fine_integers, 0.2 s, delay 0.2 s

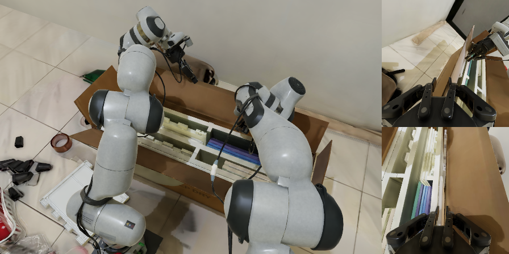R 566 -8 356, 2 41 -91, 100 5 5, 23. L 673 252 419, -8 -71 -70, -75 -42 51, 39. Camera -109 -115 1282, 52 25 -82, 44 -90 0
56561,-794,35606,-19353,-20638,-4718,2277,67344,25232,41886,21463,-10083,3180,3875

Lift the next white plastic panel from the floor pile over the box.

55385,-773,42883,-19331,-20492,-4700,4491,67129,25336,43141,21259,-10293,3107,5031
